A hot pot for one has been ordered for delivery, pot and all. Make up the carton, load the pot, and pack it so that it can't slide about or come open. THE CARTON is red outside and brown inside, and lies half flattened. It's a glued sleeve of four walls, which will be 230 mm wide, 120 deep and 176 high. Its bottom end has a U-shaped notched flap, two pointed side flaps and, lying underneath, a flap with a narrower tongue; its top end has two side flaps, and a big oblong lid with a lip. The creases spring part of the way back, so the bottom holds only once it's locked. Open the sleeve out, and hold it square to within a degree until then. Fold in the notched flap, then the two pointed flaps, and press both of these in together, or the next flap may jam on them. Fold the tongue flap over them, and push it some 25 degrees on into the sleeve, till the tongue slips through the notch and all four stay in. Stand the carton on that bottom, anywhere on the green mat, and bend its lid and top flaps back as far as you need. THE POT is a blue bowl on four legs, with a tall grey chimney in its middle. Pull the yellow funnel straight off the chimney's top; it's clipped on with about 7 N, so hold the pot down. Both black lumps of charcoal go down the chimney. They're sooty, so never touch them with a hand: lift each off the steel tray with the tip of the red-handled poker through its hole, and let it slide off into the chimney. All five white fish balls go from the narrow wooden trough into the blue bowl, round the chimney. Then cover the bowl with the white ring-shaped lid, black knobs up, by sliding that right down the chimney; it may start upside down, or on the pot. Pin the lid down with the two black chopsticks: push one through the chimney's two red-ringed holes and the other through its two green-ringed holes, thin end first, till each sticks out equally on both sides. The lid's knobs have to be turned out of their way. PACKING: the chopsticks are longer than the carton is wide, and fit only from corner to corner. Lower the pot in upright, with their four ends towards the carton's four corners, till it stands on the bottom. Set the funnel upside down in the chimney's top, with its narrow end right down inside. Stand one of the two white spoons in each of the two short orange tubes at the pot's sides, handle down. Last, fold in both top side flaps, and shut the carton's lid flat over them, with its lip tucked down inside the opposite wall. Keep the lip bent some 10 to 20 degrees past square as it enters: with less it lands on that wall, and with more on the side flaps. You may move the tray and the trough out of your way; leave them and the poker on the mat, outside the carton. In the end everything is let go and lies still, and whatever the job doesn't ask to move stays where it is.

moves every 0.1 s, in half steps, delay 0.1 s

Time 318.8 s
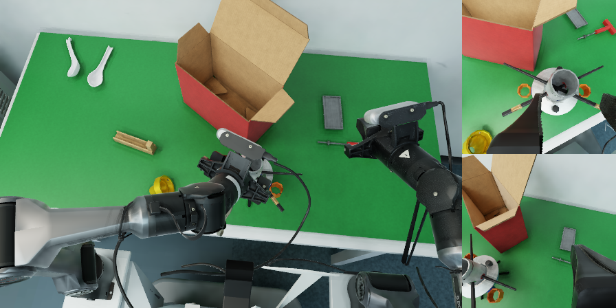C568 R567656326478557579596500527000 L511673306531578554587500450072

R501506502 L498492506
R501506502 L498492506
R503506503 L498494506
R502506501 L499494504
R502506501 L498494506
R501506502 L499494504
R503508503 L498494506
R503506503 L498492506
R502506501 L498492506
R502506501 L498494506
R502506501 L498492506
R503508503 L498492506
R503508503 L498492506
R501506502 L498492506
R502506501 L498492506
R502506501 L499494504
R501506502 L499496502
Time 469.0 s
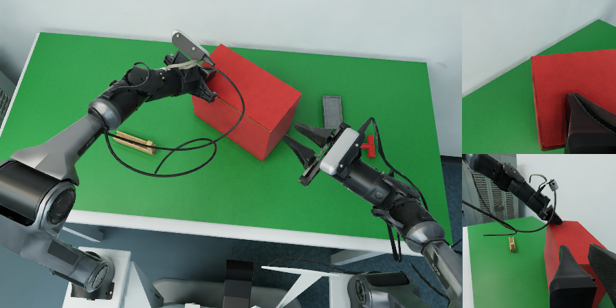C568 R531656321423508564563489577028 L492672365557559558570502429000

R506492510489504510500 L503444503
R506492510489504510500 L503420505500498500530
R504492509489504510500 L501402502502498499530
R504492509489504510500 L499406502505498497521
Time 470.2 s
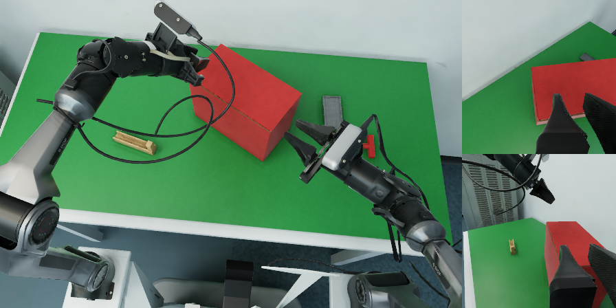C568 R532655322424508565564494576028 L487650359555564553569500428030

L489448489507498498500
L490454491507498498500
L492454492507500498500
L491456494507500498500
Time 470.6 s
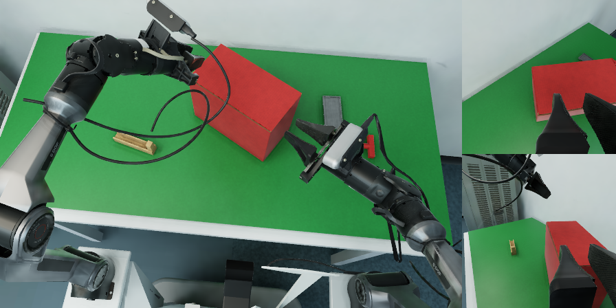C568 R532655322424508565565495576028 L485647357555564553569500428030

L491454494507500498500
L493458494507498498500
L497462495507498496500
L499466498507498496500
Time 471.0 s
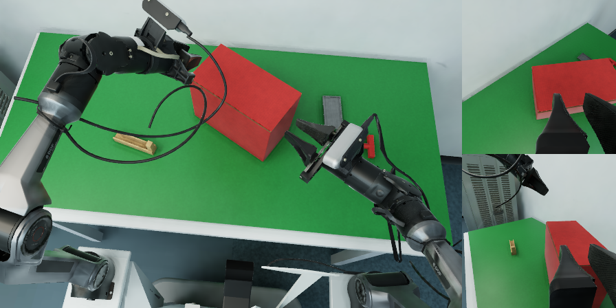C568 R532655322424508565565495576028 L484645356555565553569500428030

L498470499507500498500
L500472500507500498500
L500472500507500498500
L502472501507500498500
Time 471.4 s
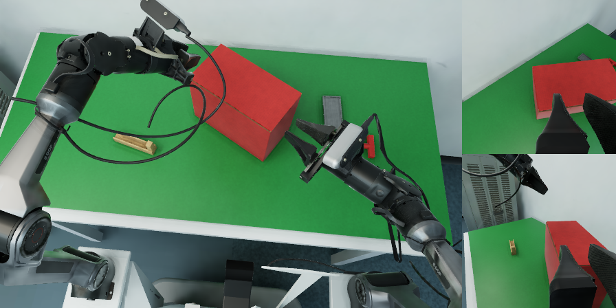C568 R532655322424508565565495576028 L483644356555564553569500428030

L502470501507500498500
L502470501507500498500
L502470501507500498500
L502472501507500498500
L502472501507498498500
L502472501507498498500
L499472502507498496500
L499472502507498496500
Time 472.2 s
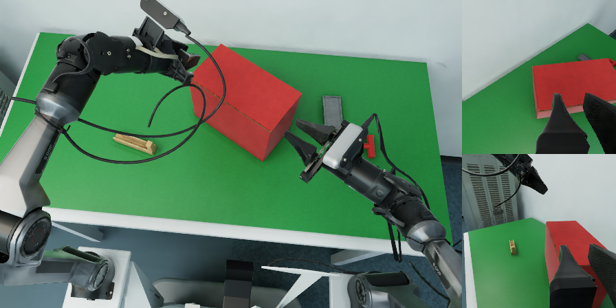C568 R532655322424508565565495576028 L483644356555565553570500428030

L501472502507500498500
L502472501507500496500
L502472501507500496500
L502472501507500496500
L504472501507500496500
L504472499507500496500
L504472499507500496500
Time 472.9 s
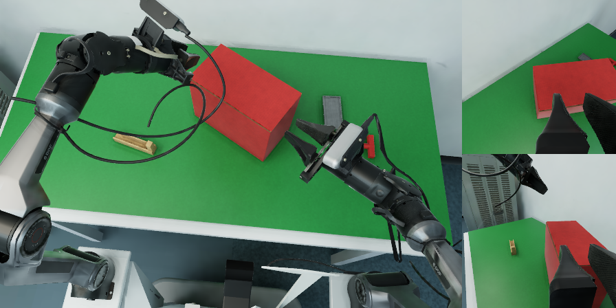C568 R532655322424508565565495576028 L483644356555565553569500428030

L504472501507500496500
L502472501507498496500
L504472501507500496500
L504472501507500496500
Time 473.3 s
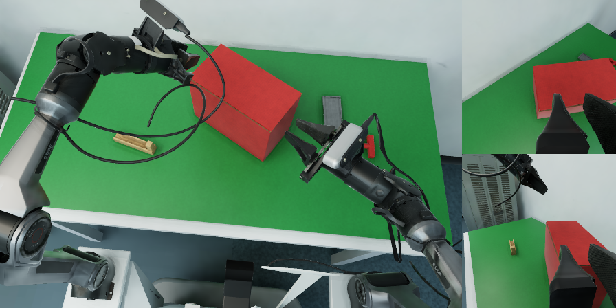C568 R532655322424508565565495576028 L483644356555565553569500428030

L502472501507500496500
L504472501507498496500
L504472499507500496500
L504472501505498495500
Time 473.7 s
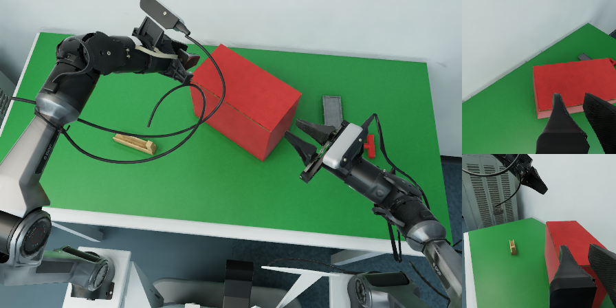C568 R532655322424508565565495576028 L483644356555565553569500428030

L502472501507498496500
L502472501507498496500
L502472501507498496500
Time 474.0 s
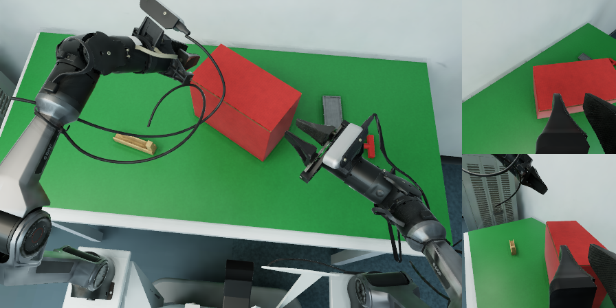C568 R532655322424508565565495576028 L483644356555565553569500428030

L501472502507498496500
L501474502507498496500
L501474502507498496500
done
